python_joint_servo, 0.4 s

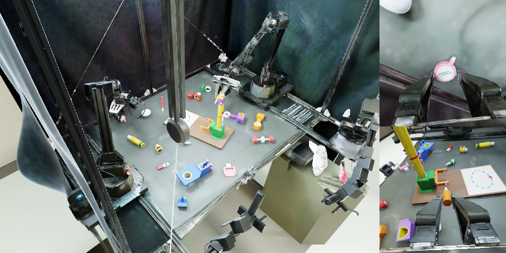R joints -51 -7 69 -80 -62 37, 57 -172 124, -29 89 -35, 96 26 -13, 14. L joints 57 27 7 0 55 109, 372 236 15, 0 0 -100, -60 80 0, 41. Camera -682 661 1017, 54 -46 -71, -66 -75 0
right.servo_j([-0.883, -0.124, 1.211, -1.388, -1.086, 0.645])
right.gripper.move(0.014)
left.servo_j([1.003, 0.466, 0.118, -0.003, 0.963, 1.910])
left.gripper.move(0.041)

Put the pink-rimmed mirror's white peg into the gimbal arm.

right.servo_j([-0.870, -0.043, 1.191, -1.333, -1.147, 0.553])
right.gripper.move(0.000)
left.servo_j([0.998, 0.442, 0.108, -0.003, 1.000, 1.907])
left.gripper.move(0.000)
